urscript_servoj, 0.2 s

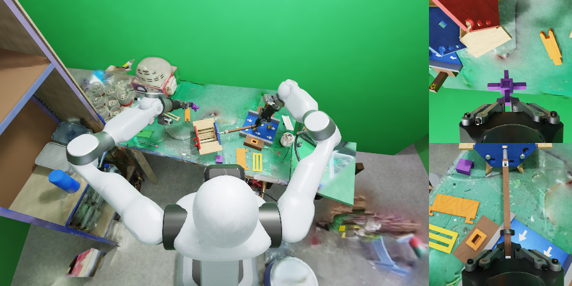R joints 37 61 -106 46 57 14 -72, 602 -230 100, -8 40 -91, 98 20 1, 12. L joints -34 -41 81 -81 69 -25 -5, 684 128 205, 54 -54 -64, 47 83 -31, 9. Camera -128 30 1247, 48 -2 -88, -2 -100 1
servoj([0.6405, 1.0697, -1.8468, 0.8102, 0.9867, 0.2473, -1.2614]) # right
rq_move(222) # right
servoj([-0.5942, -0.7101, 1.4118, -1.4163, 1.2065, -0.4397, -0.0953]) # left
rq_move(230) # left

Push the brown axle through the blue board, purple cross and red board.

servoj([0.6374, 1.0724, -1.8450, 0.8070, 0.9873, 0.2463, -1.2594]) # right
rq_move(255) # right
servoj([-0.6208, -0.7005, 1.4387, -1.4561, 1.3482, -0.4347, -0.2188]) # left
rq_move(255) # left
